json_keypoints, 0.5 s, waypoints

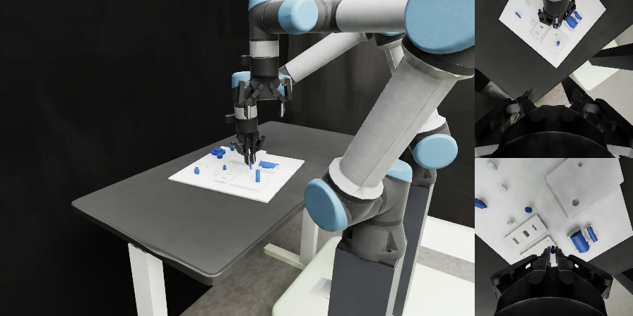R 480 89 70, -10 -3 -99, -45 -89 7, 11. L 326 254 288, -4 1 -100, -67 -74 2, 85. Camera -154 1055 527, 54 -76 -37, -81 -58 0
{"right": {"points": [492.1, 92.9, 189.2, 487.3, 103.2, 68.7, 473.4, 75.3, 70.9]}, "left": {"points": [331.2, 253.2, 407.6, 291.0, 215.0, 288.9, 361.3, 292.9, 286.5]}}

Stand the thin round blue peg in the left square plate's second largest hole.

{"right": {"points": [483.0, 100.9, 182.7, 476.3, 106.3, 62.6, 467.2, 88.2, 64.0]}, "left": {"points": [331.2, 253.2, 407.7, 291.1, 215.0, 289.0, 361.3, 292.9, 286.6]}}
